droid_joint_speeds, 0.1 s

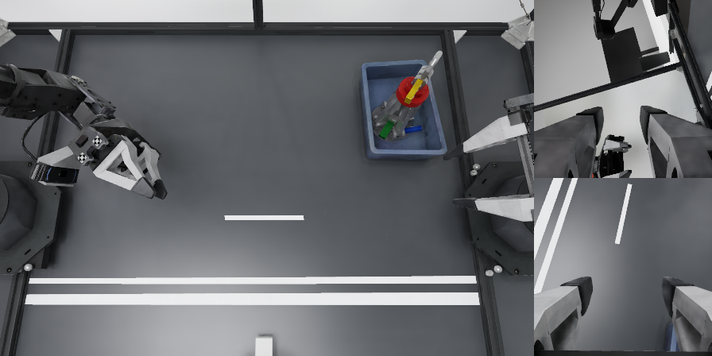R joints -10 -61 56 11 46 -28, 5 -246 257, -1 79 -61, 97 17 20, 49. L joints 44 8 55 -89 90 -99, 7 154 183, -73 -68 -2, 22 -21 -95, 26. Camera -130 -14 704, 29 1 -96, 0 -100 -1

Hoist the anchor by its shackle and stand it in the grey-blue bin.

[0.21, -0.02, 0.01, -0.12, 0.00, 0.07, 0.15, 0.00, 0.00, 0.00, 0.00, 0.00, 0.00, 0.56]
